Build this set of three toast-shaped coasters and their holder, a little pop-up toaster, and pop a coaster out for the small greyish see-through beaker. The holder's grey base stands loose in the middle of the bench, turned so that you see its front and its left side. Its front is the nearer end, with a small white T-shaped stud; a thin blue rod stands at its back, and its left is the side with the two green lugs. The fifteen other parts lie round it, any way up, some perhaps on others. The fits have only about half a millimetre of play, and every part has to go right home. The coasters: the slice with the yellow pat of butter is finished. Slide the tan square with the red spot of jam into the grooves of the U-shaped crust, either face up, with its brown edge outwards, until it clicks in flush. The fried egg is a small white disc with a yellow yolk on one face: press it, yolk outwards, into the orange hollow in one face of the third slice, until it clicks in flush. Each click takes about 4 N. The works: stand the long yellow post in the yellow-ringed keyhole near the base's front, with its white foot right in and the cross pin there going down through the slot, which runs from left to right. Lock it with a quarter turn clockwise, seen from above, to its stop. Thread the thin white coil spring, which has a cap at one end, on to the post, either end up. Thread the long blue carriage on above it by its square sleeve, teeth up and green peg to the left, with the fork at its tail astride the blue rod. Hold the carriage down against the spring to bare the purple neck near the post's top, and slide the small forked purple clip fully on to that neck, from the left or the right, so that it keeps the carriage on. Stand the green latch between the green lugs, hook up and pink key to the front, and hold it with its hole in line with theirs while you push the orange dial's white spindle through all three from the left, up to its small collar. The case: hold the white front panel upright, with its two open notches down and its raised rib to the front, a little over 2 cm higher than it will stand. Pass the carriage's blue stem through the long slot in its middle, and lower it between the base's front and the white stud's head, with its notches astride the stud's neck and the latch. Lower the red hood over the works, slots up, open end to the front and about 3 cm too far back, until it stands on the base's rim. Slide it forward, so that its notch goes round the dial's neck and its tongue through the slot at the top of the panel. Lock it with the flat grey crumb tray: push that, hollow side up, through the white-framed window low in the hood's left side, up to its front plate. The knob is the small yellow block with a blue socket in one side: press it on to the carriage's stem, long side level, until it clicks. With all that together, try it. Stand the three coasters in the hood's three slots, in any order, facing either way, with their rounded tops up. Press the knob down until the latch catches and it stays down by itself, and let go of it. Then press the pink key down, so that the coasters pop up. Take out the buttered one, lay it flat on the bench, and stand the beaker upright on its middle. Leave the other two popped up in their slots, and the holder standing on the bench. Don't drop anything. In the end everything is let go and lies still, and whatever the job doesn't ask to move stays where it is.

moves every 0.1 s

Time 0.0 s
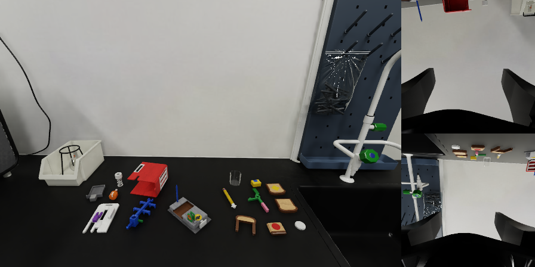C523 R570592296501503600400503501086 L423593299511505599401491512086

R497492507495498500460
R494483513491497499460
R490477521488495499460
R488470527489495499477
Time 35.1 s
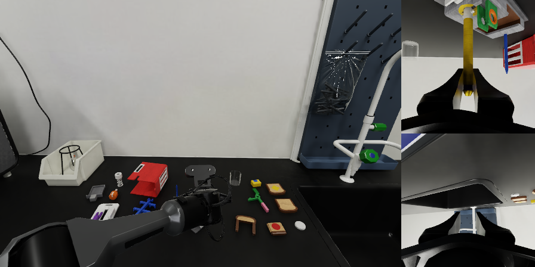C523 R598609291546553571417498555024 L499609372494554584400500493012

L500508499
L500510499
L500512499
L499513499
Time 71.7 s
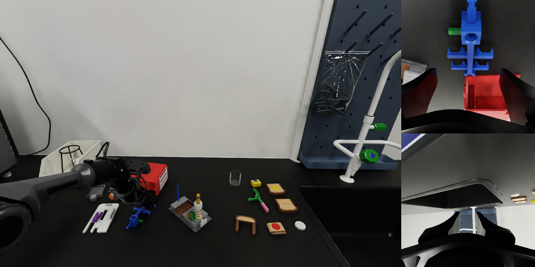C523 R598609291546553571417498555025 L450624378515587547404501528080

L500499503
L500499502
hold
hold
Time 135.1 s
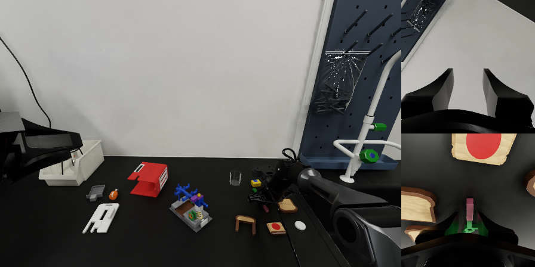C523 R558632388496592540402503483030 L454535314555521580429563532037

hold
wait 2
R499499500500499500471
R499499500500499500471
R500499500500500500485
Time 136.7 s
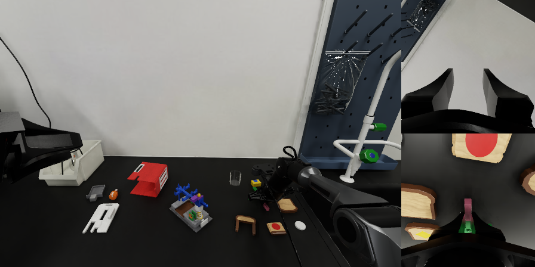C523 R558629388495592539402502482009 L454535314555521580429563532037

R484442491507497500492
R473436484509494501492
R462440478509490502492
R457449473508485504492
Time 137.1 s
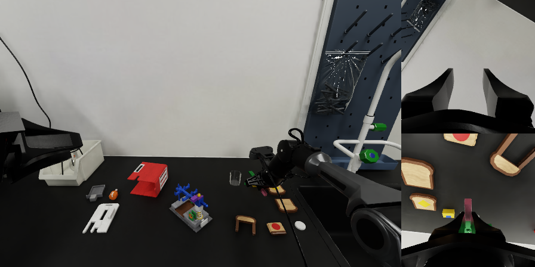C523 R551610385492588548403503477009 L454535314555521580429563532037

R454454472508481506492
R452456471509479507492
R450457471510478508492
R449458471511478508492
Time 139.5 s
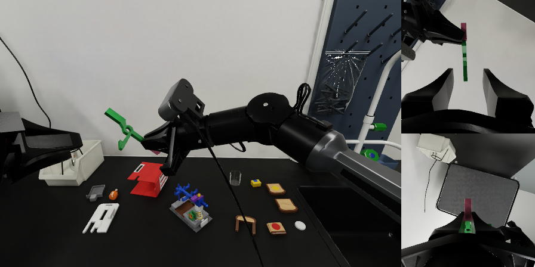C523 R472542331409528530479531407009 L454535314555521580429563532037

R492503507495501504492
R494503506496500503492
R496500502497500503492
R498498500
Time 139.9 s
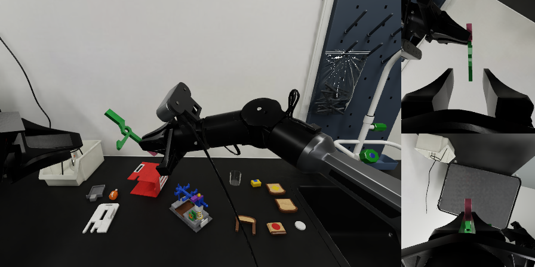C523 R470543332408527529478527406009 L454535314555521580429563532037

R500497499
hold
hold
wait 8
L507502508500501499500
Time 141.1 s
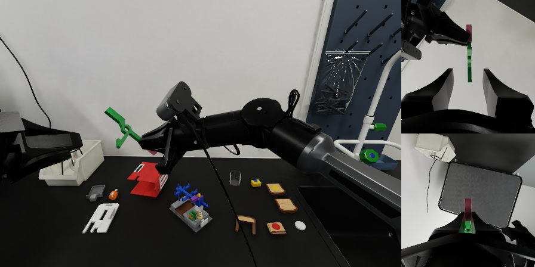C523 R470543333408526529477527406009 L454535314556521580429563532037

L513505516
L515506522
L513507524
L510506520
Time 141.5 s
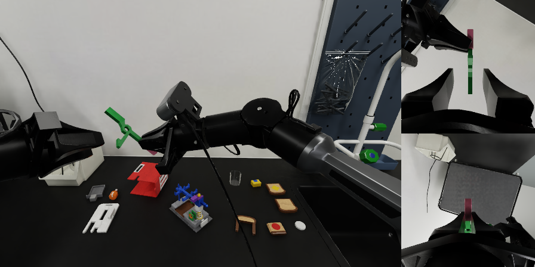C523 R470543333408526529477527406009 L459538321557522579430564532037

L509505516
L507502512
L507501511
L506500511503499500500
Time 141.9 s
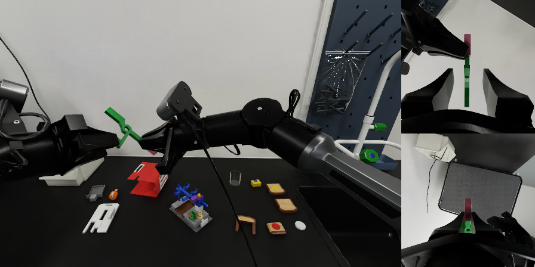C523 R470543332408526529477527406009 L463540325557523579430565531037

L505498509503499500500
L504497507503499501500
L504498506503500501500
L503497506503500501500
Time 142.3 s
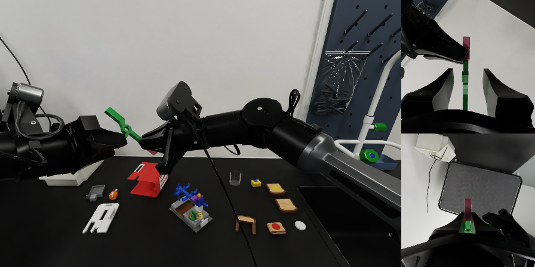C523 R470543332408526529477527406009 L464542328557524579431565531037

L503496506504499501500
L503495503504499501500
L501493501504499500500
L499493499504499501500
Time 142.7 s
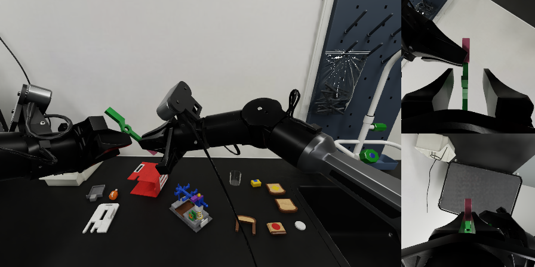C523 R470543332408526529477527406009 L466542330557523579431565531037

L498494499503500501500
L499494498503500501500
L498494498503500501500
L498494498503499501500
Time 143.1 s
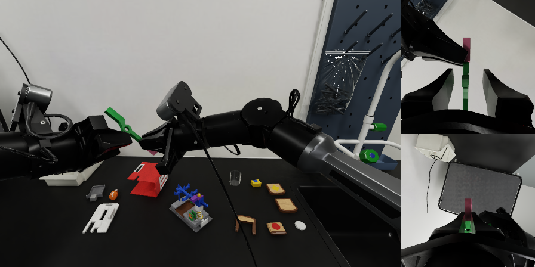C523 R470543332408526529477527406009 L466542330557523579431565531037

L498495498
L499495498
L500496498
L500497498
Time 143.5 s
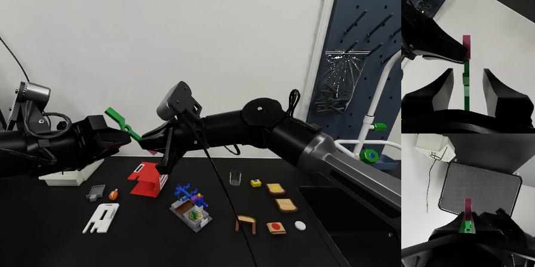C523 R470543332408526529477527406009 L465541330556522580430563532037

hold
hold
hold
hold
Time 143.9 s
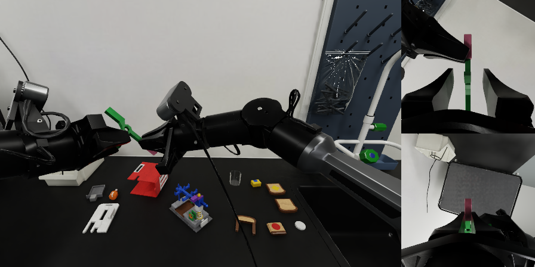C523 R470543332408526529478527406009 L465540330556521580430563533037

hold
L500501501500500500463
L500501501500500500463
L500501500500500500478
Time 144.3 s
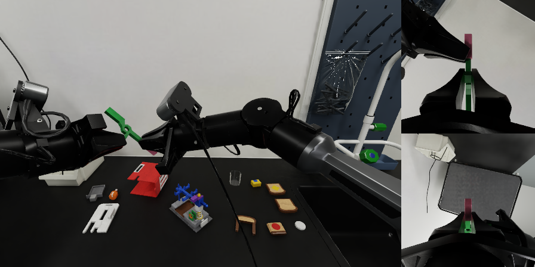C523 R470543332408526529478527406009 L465540330556521580430563533008

L500501500500500500493
L500501500499500500493
L500501500499500500493
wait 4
R500500500500500500515
R500500500500500500515
R500500500500500500511
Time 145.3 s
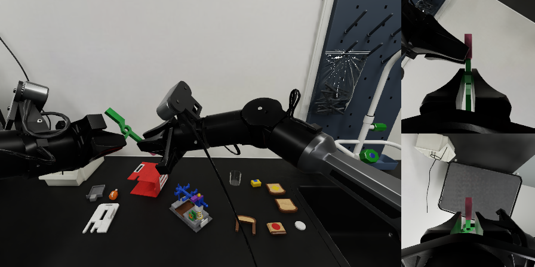C523 R470542332408526529478527406022 L465541330556522580430563532008

hold
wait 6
R510498498
R520495496
R527493494
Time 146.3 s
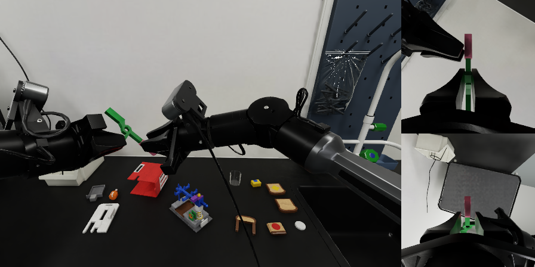C523 R474542331408526529478526406022 L465540329556522580430563532008

R530492494
R526495494503502496519
R520499496506504493519
R518504499507507490510 L499503505496499494493
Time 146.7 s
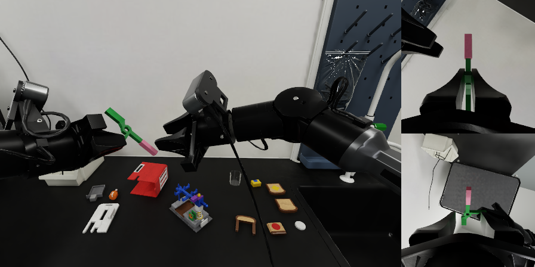C523 R482538328409527532477532408040 L465540329557522580430564532008

R520509502507509488500 L499506509492497489493
R521512505507510487500 L505511511487497485493
R523513507508512487500 L511517512484498483493
R525515509508512488500 L516522512482499482493
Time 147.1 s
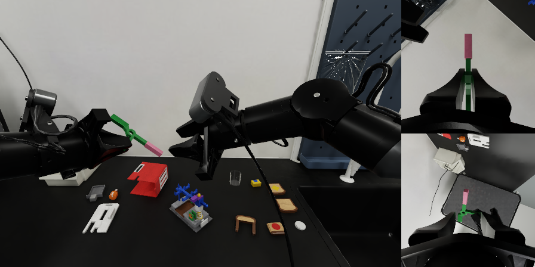C523 R488540326417536542475543413040 L467544333558524578440577521008

R527516511507513488500 L519525512481500482493
R528518512507513487500 L524529510480501484493
R529519513507513487500 L528532509479501485493
R530521514508513487500 L531533507478502486493
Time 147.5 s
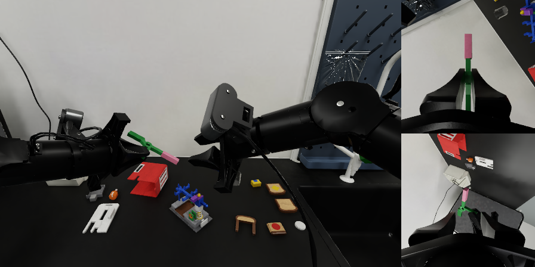C523 R497545325427544552474552419040 L475552337562530573454589503008

R530522515508513486500 L532533506478502486493
R529523515509512486500 L534532504479502486493
R530524516509512485500 L535530503479501486493
R520517515507509490500 L524518499486501490493
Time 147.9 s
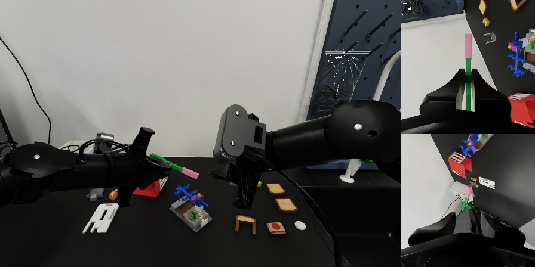C523 R506553325439551561475560424040 L485565340566538565466592481008

R520517516508508489500 L524517498485501490493
R521520516509508487500 L527516498484501489493
R524524516510508484500 L531520498481500487493
R522524517510507484500 L530519496481500488493
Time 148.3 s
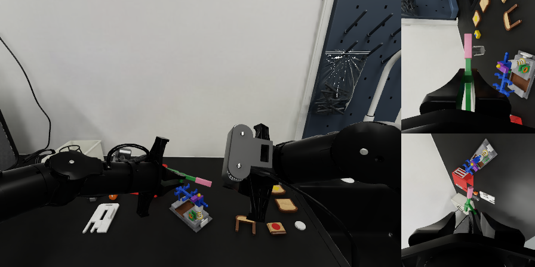C523 R513559326450555567478567429040 L492573342568543560476590463008

R516518517509506488500 L523511494486501490493
R512516516509504488500 L519506493487500490493
R510515516509503488500 L517502492488500490493
R509515515509502488500 L517501491488500490493
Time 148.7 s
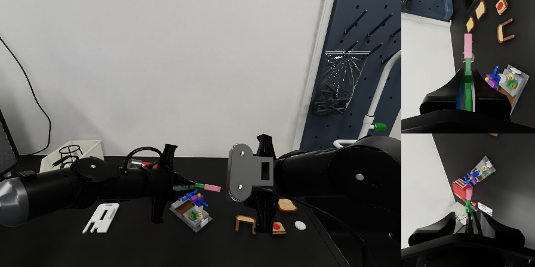C523 R517565326457558570484571432040 L497578343569545556485585450008

R507511516508502490500 L514499490491501492493
R505509515508501491500 L511496489493501493493
R504508515508500491500 L509494488493501493493
R503508514508500491500 L508492488493501492493
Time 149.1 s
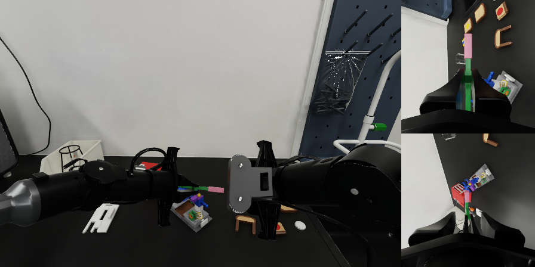C523 R519569326461559571488573433040 L499580344569546556492581442008

R502508514508500491500 L508493487493501492493
R502508514508500491500 L509493487493502492493
R502507515508500491500 L508493487494502493493
R501505514507500493500 L507493486495503495493
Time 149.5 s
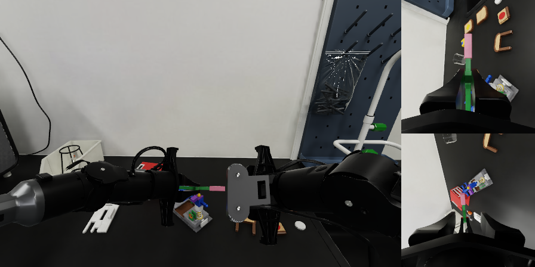C523 R520571326465559572492575435040 L500581344570546555498578438008

R501502514507499494500 L507492486497504496493
R500501514506499495500 L506492485498504497493
R499500514506499495500 L506492485499505497493
R499500513506499496500 L506491485499505497493
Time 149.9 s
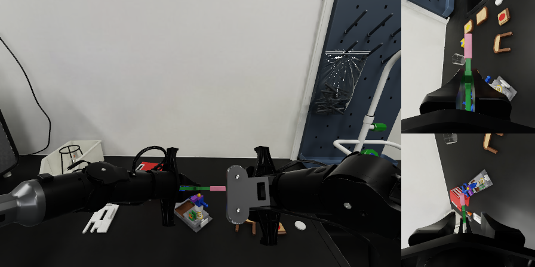C523 R520571326465559573493576435040 L501581344570545555500577436008

R499500513506499496500 L505492486499505498493
R500501512505500496500 L504494489500504499493
R501504509503500496500 L502497492
R501504506501500497500 L500500496
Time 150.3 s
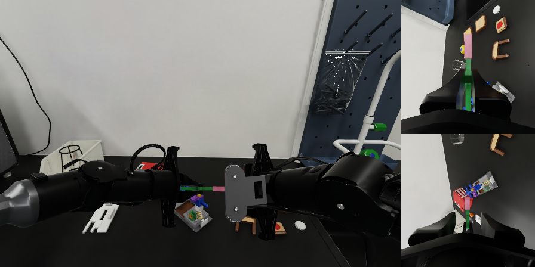C523 R520571329466556575496579439040 L502579341573544552499577436008

R500503503
hold
hold
hold
